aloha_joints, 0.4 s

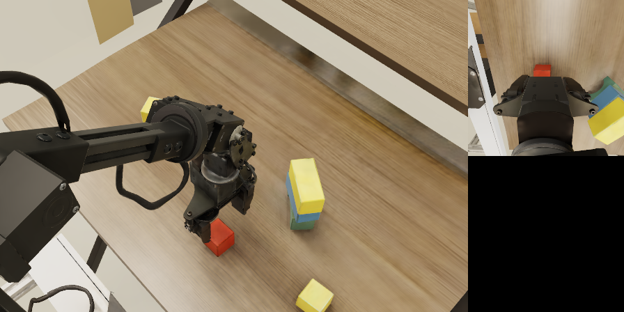R joints 11 -2 41 2 53 -79, 227 37 55, -5 0 -100, 100 -3 -5, 49. Camera 24 -187 592, 42 42 -81, 71 -71 0
[0.197, -0.032, 0.715, 0.031, 0.925, -1.384, 0.97]

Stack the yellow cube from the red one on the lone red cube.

[0.512, 0.059, 0.436, 0.022, 1.068, -1.344, 1.00]
